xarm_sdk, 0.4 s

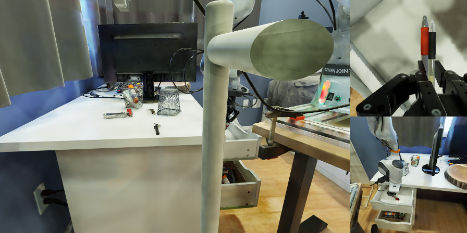R 327 199 -66, -14 22 -97, 86 51 -1, 20. Camera -286 789 250, 84 -45 -31, -48 -88 0
arm.set_servo_cartesian([327.1, 199.4, -66.1, -179.5, -15.2, 120.2])
arm.set_gripper_position(194)

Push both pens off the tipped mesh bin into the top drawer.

arm.set_servo_cartesian([332.9, 200.0, -114.4, -180.2, -15.1, 121.7])
arm.set_gripper_position(4)
